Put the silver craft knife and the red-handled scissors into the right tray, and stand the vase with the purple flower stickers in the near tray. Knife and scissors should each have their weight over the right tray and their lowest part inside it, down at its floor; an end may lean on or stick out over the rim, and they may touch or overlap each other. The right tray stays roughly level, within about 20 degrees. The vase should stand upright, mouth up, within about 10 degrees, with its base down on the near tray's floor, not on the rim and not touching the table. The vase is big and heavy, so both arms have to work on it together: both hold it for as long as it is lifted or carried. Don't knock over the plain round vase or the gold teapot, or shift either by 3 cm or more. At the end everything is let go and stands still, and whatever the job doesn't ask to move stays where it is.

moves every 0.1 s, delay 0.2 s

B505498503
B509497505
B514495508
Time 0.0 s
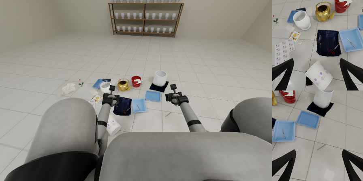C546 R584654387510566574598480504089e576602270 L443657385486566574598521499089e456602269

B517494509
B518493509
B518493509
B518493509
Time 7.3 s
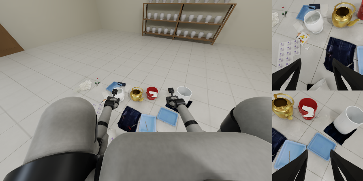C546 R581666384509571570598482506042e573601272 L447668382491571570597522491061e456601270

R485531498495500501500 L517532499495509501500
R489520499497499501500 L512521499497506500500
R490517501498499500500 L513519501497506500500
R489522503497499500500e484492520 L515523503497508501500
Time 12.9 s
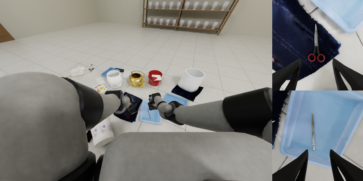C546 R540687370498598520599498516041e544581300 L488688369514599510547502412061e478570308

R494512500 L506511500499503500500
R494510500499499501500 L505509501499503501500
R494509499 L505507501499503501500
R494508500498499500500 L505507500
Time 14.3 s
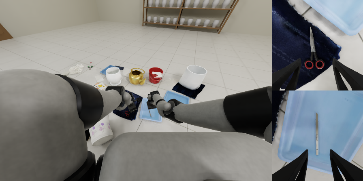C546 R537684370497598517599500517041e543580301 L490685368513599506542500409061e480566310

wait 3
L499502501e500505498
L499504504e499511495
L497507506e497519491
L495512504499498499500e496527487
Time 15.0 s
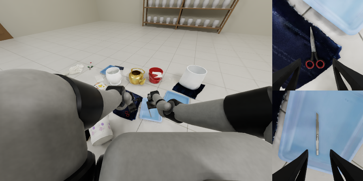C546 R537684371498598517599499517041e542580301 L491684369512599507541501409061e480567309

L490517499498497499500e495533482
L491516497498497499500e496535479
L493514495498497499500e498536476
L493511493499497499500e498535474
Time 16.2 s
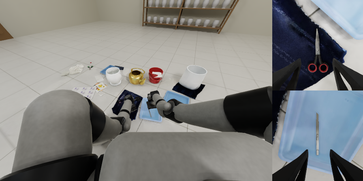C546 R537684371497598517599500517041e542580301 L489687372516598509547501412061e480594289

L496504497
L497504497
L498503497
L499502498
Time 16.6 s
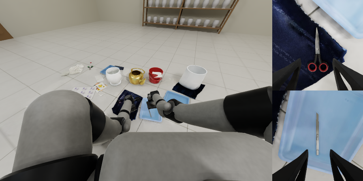C546 R537684371497598517599500517041e542580301 L489687371515598509547501412061e479594288

L499503498
hold
hold
hold
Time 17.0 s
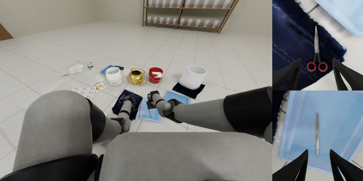C546 R537684371497598517599500517041e542580301 L488688370515599508547500412061e479595288

hold
R498515503501500501500 L501509501500499499495
R497527504504500502500 L500517501500498499495
R498525502 L500515501500499500490
R498526501 L500515500500499500490
R499516504 L500512497500500500490e499523493
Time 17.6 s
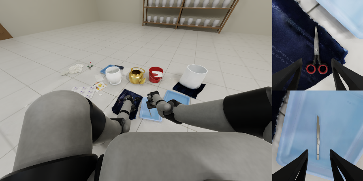C546 R536685371496598520598500517041e542580301 L489687371516598509548500412055e479594288

R499517505502501500495 L498517497500499500490
R498517506503500500495 L497520496499499500490e500521497
R499517505503500500494 L499518498499499500490
R500516502 L500515498499500501494
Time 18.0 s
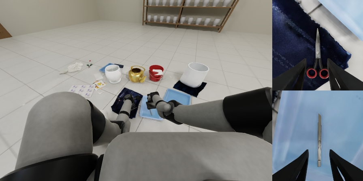C546 R535685371496598520598501517040e542581300 L489683372516598510548501412040e479596285

R500513502 L499511499
R500509503 L500510499
R500508503 L499509500
R501508502 L499509500
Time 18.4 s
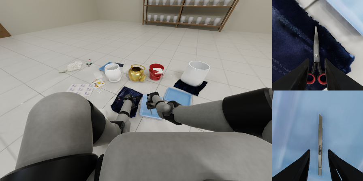C546 R535685372495597522598501517034e542581300 L489683371516598509549500413030e479596285

R501506502 L499508499
R501505502 L498507500
R501506502 L499506500
R501505501500501499495 L500504501501500500495
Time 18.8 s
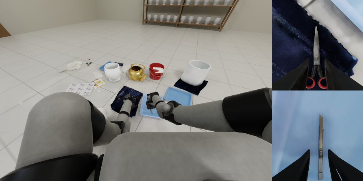C546 R535685372495597523598501517034e542581300 L489683371516598509549500413030e479596285

R501502501501501500495 L499503500500499500495
R501501500500500500490 L500502499500500500490
R501501499500500500490 L500500500500500501490
R501502499500500500490 L499500501500500501490
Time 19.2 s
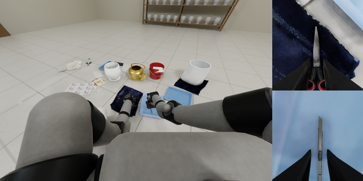C546 R535684373496597524598500517028e542581300 L489683371516598509549500413024e479597285

R501502499500500500490 L499501500500500500492
R501502499500500500491 L500500501500500500493
R500501499500500500493 L500500500500500500495
R500501499500500500495 L500500501500500500494
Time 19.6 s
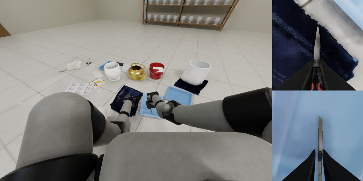C546 R535684373496597524598500517012e542581300 L489683371516598509549500413013e479596285

R500502499500500500495 L500500500500500500505
R500502499500500500495e503498502
R499501499499500500495e503498503
R503501499499500499505
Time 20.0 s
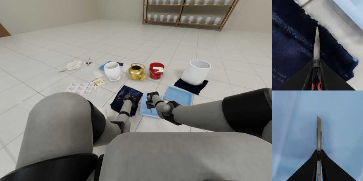C546 R535684373495597524599500517007e542581300 L489683371516598509549500413012e479596285

R503500501
R500500501
hold
hold
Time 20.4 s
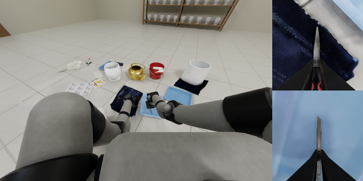C546 R535684373496597524598500518007e542581300 L489683371516598509549500413012e479596285

R503499502500501500500e502501500
R510497504500503499500e505505497
R517493507501504497500e508510494
R519489508502504496500e511514490 L499502500
R511490502e513514489 L499502499
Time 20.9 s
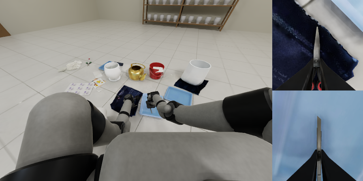C546 R536683374496597524599500515008e544582300 L489683371516598509549500413012e479596285

R502491496499499500500e512513488 L500501500
R494491493499498501500e510512488
R489493491499497501500e508510489
R492497492e505505493
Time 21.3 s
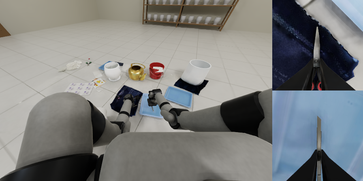C546 R538678375497597524599499514008e548587295 L489683371516598509549500413012e479597285

R499500496e502501498
R502500499
hold
hold
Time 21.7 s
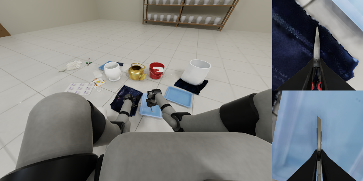C546 R535676373496597523599500517008e550590293 L489683371516598509549500413012e479597285

hold
hold
hold
hold
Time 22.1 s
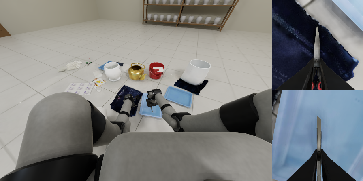C546 R535676373496597523599500517008e551590293 L489683371516598509549500413012e479597285

hold
R501496501500499500507 L498486502501499500507
R501491501 L496471503
R501490502 L496470504501499500500
R502492502502501501500 L493482504502492499500
R503494501503502500500 L493490504504485498500
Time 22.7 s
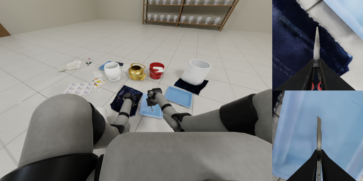C546 R535673373496597524598500517008e551591292 L488676372517598510551500414012e478599282

R505494501504503500500 L495494504505483496500
R503495501504502501500 L495492509506482496500
R504494502504502501500e493511486 L494489511506482496500
R505493502505503500500e491511486 L495488512506483495500
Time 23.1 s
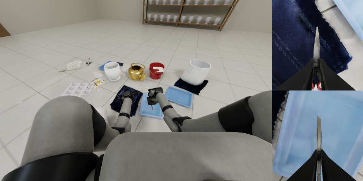C546 R536670375496596529599500515008e552594288 L485671374516597518566503425012e480600280

R501492502505503502500 L494490511506483495500
R501492502505503502500 L493491511506482495500
R503491504505503501500 L495490511506482495500
R504492503505503500500 L495489511506482495500
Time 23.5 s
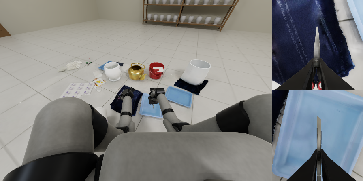C546 R539666375497594535599499511008e550598284 L481667378515594530583505444012e486599280

R504491503505503501500 L495489512506482495500
R504491504505502501500 L494490511505482495500
R505491505506502500500e491505491 L494489511505482495500
R506491505506503500500e489505491 L494487513506482496500
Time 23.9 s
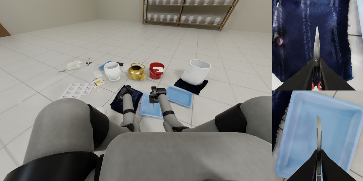C546 R540662377497591541600500507008e549600280 L478663382511591540594503467012e492597282

R498496502503502502500 L498490510505490497500
R498498502 L502492507503497498500e499500501
R499499503 L501495505e496502500
R499499502 L497498502
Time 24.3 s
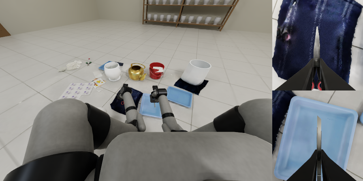C546 R542660377499589546600499505008e548601277 L476661384507589546599499486012e498594284

R499500502 L498497503
R499500502 L498497504
R499500502 L499497503
L499498502
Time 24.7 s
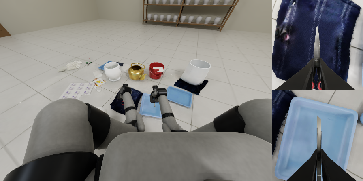C546 R542660377499589546600499504008e547601277 L476661384507589546599499487012e497595284

hold
hold
hold
hold
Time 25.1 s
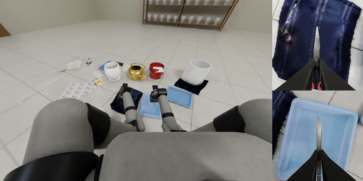C546 R541659378499588547600499504008e547601278 L475660385507588546599499487012e497595284

B502495499
B503490497
B505486496
B505483497
B506482496
B505482495
B505481495
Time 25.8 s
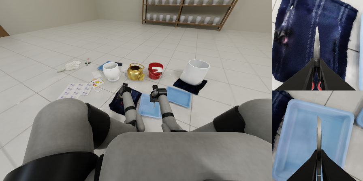C546 R541659378498588547600499504008e547601277 L475660385507588547599499487012e497595284

B505482495
B506481495
B506482496
B506482495
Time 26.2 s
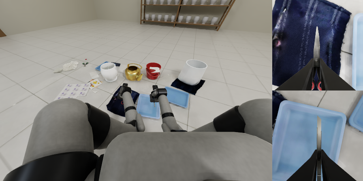C546 R541659378498588547600499504008e547601277 L475660385507588547599499487012e497595284

B506482496
B505482495
B505481495
B505481495
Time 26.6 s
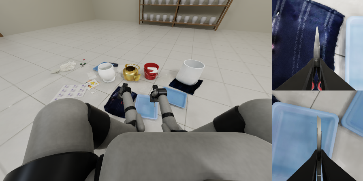C546 R541659378498588547600499504008e547601277 L475660385507588547599499487012e497595284

B506481495
B506482496
B506482496
B505482496
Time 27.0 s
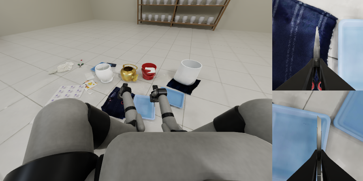C546 R541659378498588547600499504008e547601277 L475660385507588547599499487012e497595284

B505482495
B505482495
B506482495
B506482495
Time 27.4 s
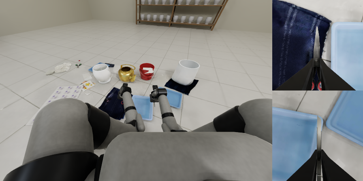C546 R541659378498588547600499504008e547601277 L475660385507588547599499487012e497595284

B506482495
B505482496
B505482496
B505482496
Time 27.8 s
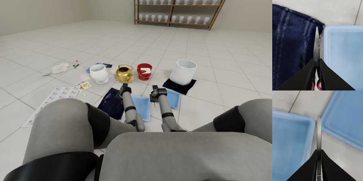C546 R541659378498588547600499504008e547601277 L475660385507588547599499487012e497595284

B506481496
B506481495
B506481495
B506482495
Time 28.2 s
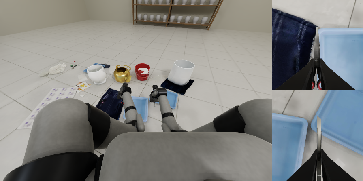C546 R541659378498588547600499504008e547601277 L475660385507588547599499487012e497595284

B505482495
B505482496
B505482496
B506482495
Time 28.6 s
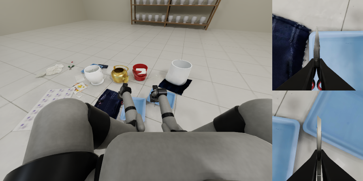C546 R541659378498588547600499504008e547601278 L475660385507588547599499487012e497595284

B506482495
B506482495
B505482495
B505482496
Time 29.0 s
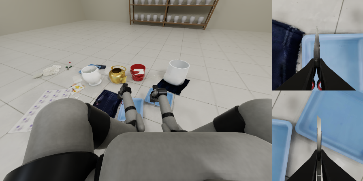C546 R541659378498588547600499504008e547601277 L475660385507588547599499487012e497595284

B505482496
B506481495
B506481495
B506481495
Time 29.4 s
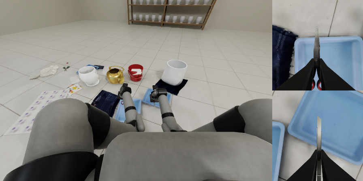C546 R541659378498588547600499504008e547601277 L475660385507588547599499487012e497595284

B506482495
B506482496
B505482496
B505482496
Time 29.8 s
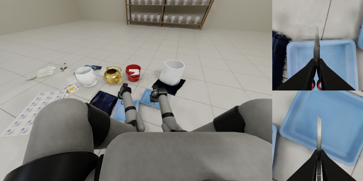C546 R541659378498588547600499504008e547601277 L475660385507588547599499487012e497595284

B505482495
B506482495
B506482495
B506482495
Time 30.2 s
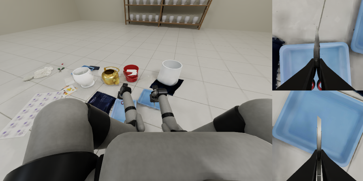C546 R541659378498588547600499504008e547601277 L475660385507588547599499487012e497595284

B506482495
B505482496
B505482496
B505481495
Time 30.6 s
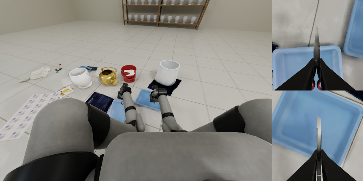C546 R541659378498588547600499504008e547601277 L475660385507588547599499487012e497595284

B506481495
B506481495
B506482496
B506482496
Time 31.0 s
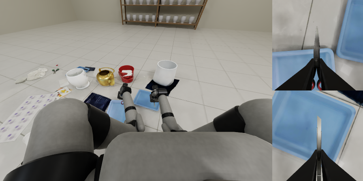C546 R541659378498588547600499504008e547601277 L475660385507588547599499487012e497595284

B505482495
B505482495
B505482495
B507482497
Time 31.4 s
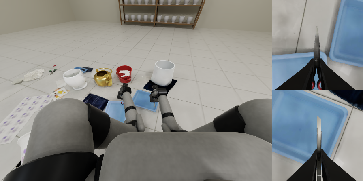C546 R541659378498588547600499504008e547601278 L475660385507588547599499487012e497595284

B508483499
B508483500
B508483500
B508483500
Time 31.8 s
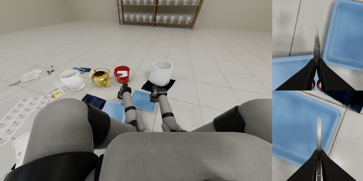C546 R541659378498588547600499504008e547601277 L475660385507588547599499487012e497595284

B509484500
B509484501
B509484501
B508484500
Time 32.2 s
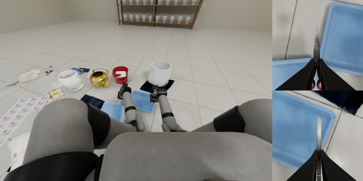C546 R541659378498588547600499504008e547601277 L475660385507588547599499487012e497595284

B508483500
B508483500
B509483501
B509484501
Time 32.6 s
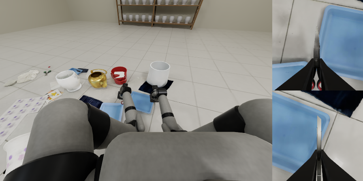C546 R541659378498588547600499504008e547601278 L475660385507588547599499487012e497595284

B509484501
B509484500
B506488500
B504492500
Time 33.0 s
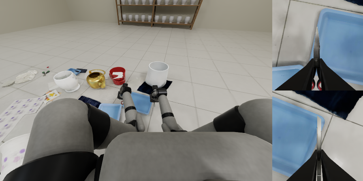C546 R541659378498588547600499504008e547601277 L475660385507588547599499487012e497595284

hold
hold
hold
hold
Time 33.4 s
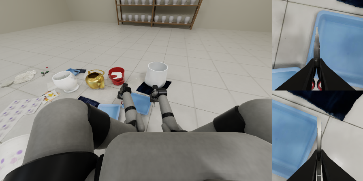C546 R541659378498588547600499504008e547601277 L475660385507588547599499487012e497595284

R487509499497498503500 L510508500497504498500
R475517499494496506500 L519515499493507496500
R467519500494494508500 L525517499492510494500
R478507504498497505500 L512508501496505496500
R479509504497497505500 L509510500495505497500
R476516503495496506500 L514516499493507496500e484491516
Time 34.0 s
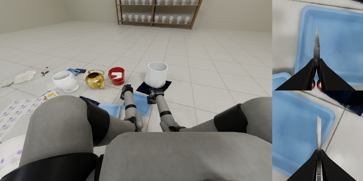C546 R533667376491592539599506510008e546598281 L483665384515591539597493477012e494592288

R473517501494495507500 L518515501494508495500e484488518
R480507504497497505500 L506507503497505498500
R488506506 L502507505
R493509505 L502513503
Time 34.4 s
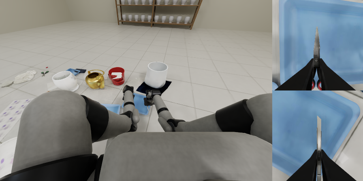C546 R526674375483594531598513514008e544594287 L489671383524593529594485470012e490589293

R494512501 L503514500
R497506502 L502506501
R497503504 L499503504
R498503505 L498506504
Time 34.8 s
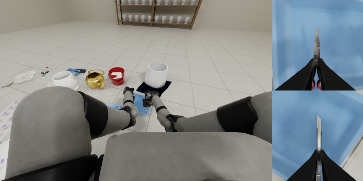C546 R523678375482593531598515514008e544591291 L490676383524593528594485469012e489585297

R498505502 L498507502
R498505503 L497505503
R498505504 L497504504e495500506
R498504504e499508499 L496504505e497505503
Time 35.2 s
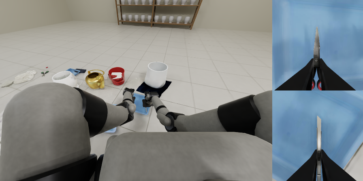C546 R523681376482593531598514514008e543590292 L491679383524593528594485469012e486582300

R499503503e499508498 L498506502
R497502501 L503507497
R498501500 L498502500
R497500500 L496498503
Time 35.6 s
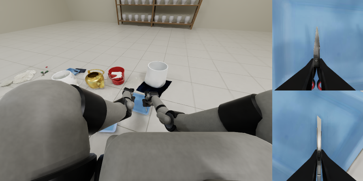C546 R523680377482593532598514514008e543589294 L490679383524593529594485470012e484579302

R498500500 L498499502
R498500501
R498500500
hold
